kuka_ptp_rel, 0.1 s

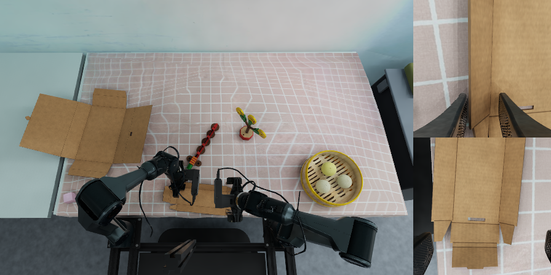R joints 64 67 -32 -6 41 -22, 111 -101 86, 19 26 -95, 98 -1 19, 99. L joints -41 99 -49 -19 46 67, 172 81 18, -18 -14 -97, -98 10 17, 27. Camera 6 -21 1016, 35 0 -94, 0 -100 0

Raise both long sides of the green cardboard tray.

L: PTP_REL {A1 -0.04, A2 -0.01, A3 0.01, A4 0.07, A5 -0.02, A6 -0.17}
L: GRIP(22.5)
